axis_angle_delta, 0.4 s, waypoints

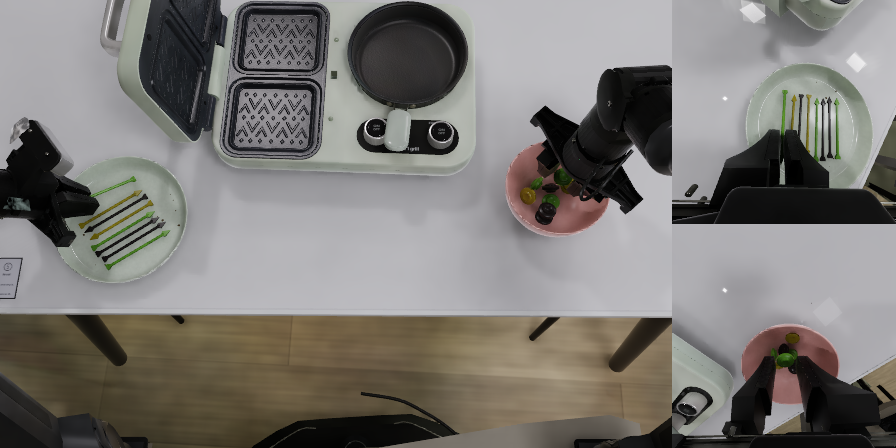R 348 -259 65, 6 3 -100, -74 -67 -7, 24. L 339 369 34, 22 -49 -84, -81 -57 12, 2. Camera 2 -4 857, 34 4 -94, 0 -100 -4

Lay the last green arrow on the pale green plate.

right position: 0.4 -0.2 -0.8; rotation: -0.92 -0.10 0.38 0.7; gripper: 3.7
left position: -0.2 -0.6 -0.2; rotation: -0.97 0.20 -0.14 2.0; gripper: 0.0
